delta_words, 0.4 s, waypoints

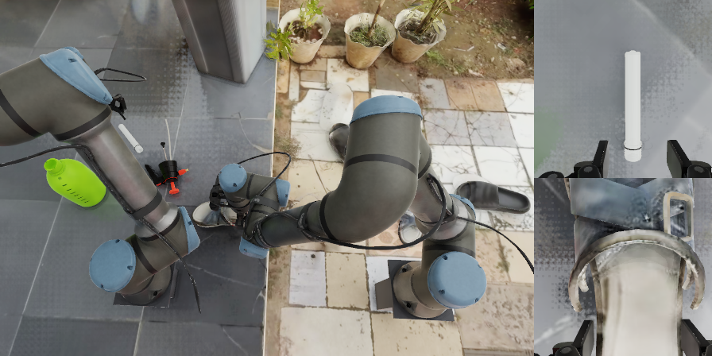R -114 1078 359, 0 100 0, 10 0 99, 73. L -606 990 708, 1 100 -1, 76 0 65, 51. Camera 1269, -3 91 42, 100 3 0

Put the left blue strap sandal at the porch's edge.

R down 11 near 1 close 39 L right 0 open 1
